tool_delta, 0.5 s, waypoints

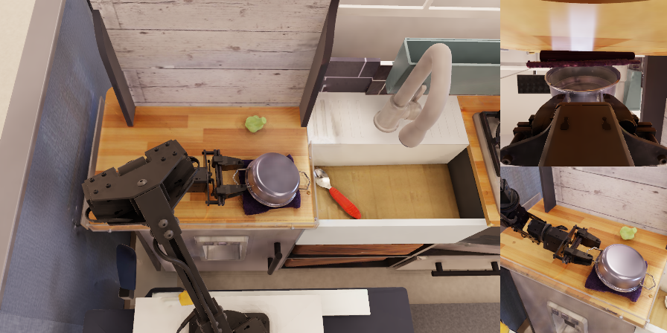R 8 647 265, 97 20 10, -11 2 99, 35. Camera 838, 4 91 40, 100 -5 0

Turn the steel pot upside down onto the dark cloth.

R523501497499506501465
